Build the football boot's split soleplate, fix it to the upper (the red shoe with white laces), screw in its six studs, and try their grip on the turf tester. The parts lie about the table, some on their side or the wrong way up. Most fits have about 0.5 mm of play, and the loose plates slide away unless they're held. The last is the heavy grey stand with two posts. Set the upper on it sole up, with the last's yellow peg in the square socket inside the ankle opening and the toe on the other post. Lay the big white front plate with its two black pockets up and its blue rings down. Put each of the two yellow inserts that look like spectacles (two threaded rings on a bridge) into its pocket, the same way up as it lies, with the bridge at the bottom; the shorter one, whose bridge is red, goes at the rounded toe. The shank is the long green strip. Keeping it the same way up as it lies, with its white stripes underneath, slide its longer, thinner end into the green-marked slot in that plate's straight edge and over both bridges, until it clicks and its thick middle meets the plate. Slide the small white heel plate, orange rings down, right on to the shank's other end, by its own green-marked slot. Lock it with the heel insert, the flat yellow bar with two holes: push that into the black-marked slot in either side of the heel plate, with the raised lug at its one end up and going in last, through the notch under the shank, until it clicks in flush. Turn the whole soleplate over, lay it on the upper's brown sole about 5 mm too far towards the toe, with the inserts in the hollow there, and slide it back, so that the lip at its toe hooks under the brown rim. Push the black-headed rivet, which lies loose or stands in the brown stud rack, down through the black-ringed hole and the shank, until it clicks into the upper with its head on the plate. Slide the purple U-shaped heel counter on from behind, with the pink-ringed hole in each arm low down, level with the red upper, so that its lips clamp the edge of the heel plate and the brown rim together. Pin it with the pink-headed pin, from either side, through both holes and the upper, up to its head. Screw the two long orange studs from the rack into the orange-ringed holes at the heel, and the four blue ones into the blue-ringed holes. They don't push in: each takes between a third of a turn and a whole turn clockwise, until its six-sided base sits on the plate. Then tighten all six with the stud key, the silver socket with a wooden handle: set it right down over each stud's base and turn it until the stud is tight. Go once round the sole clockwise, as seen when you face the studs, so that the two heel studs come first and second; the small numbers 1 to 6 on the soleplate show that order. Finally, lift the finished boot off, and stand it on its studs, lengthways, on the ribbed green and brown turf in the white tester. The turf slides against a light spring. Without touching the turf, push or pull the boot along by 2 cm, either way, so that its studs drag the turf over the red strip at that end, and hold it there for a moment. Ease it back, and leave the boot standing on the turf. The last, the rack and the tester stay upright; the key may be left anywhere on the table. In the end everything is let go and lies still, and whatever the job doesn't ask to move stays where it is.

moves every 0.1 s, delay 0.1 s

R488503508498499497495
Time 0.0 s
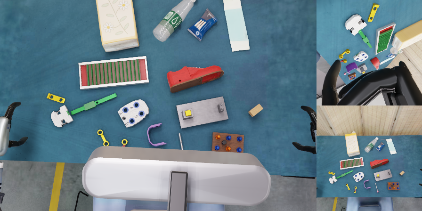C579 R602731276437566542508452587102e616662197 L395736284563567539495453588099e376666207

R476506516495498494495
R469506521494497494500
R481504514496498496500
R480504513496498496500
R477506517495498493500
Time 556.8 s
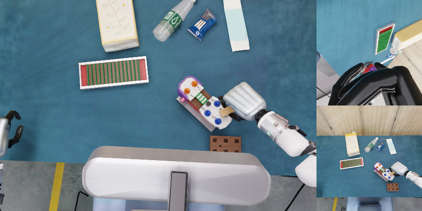C579 R553742291459587472442499581022e601641233 L395736283563567540495453588017e377666214

R502503498
R501503498
R501503498
R501503498
R501503498
R501503498
R501503498
R501503498
R501503498
R501503498
R501503498
R501503498
R501503498
R501503498
R501503498
R501503498
R501503498
R501503498
R501503498499506499490
R502503498499512499490
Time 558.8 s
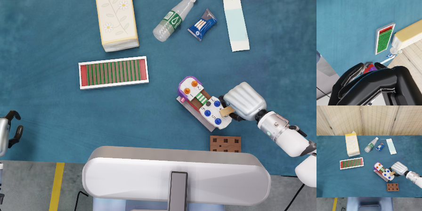C579 R553743291459587473443498582022e601642233 L395736283563567540495453588017e377666214

R501502497498516501490
R503501499498517501490
R503501500498517501490
R502501500499517501490
R502501500500511501490
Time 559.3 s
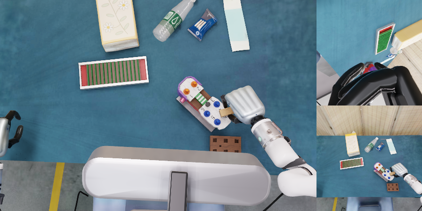C579 R553743290454587483465500594022e600642234 L395736283563567540495453588017e377666214

R502501500500504501490
R502501500
R502501500
R502501501
R502501501
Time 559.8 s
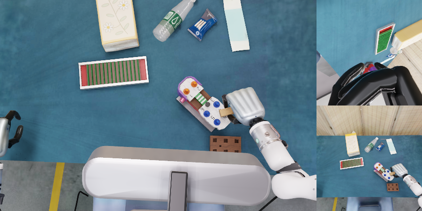C579 R553743290452587486471499596021e600644235 L395736283563567540495453588017e377666214

R502501500
R502501500
R502501500
R502501500
R502501500
R502501500
R502501500
R502501500499496500490
R502501500499492500490
R501501499500489499490
R501500500500489499490
R501500500500493499490
R501500500501497498490
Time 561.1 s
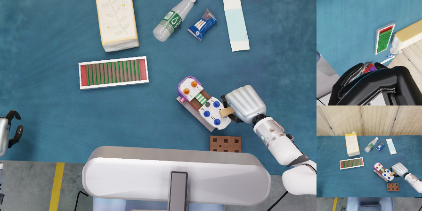C579 R553743290453586479458500591021e601642233 L395736283563567540495453588017e377666214

R501494499
R501489499
R502482500
R502477502
R501484503
